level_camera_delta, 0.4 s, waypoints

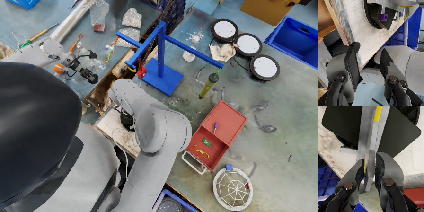R -143 829 244, -1 100 -1, 79 1 61, 14. L -363 815 415, 67 60 -42, 40 -78 -47, 24. Camera 992, 0 95 31, 100 0 0

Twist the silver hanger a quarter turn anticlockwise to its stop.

R500499501500448499499 L500500500500500500499
